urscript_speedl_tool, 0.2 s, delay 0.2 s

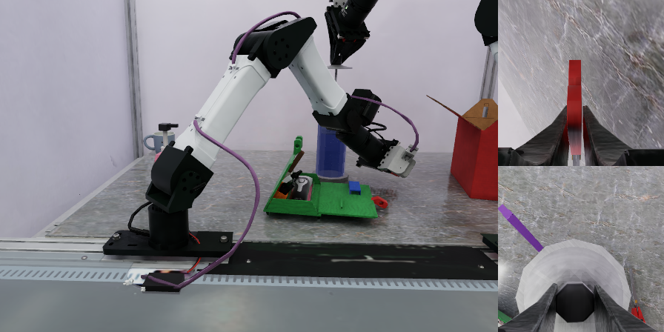R 217 -14 969, -25 62 74, 95 -1 33, 22. L 356 260 925, 77 59 23, -54 80 -26, 7. Camera 300, 0 26 96, 100 0 0

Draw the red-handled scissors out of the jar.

speedl(in_tool([0.000, 0.000, 0.000, 0.00, 0.00, 0.00]), a=5) # right
rq_move(255) # right
speedl(in_tool([0.000, -0.001, -0.001, 0.01, 0.02, -0.01]), a=5) # left
rq_move(255) # left
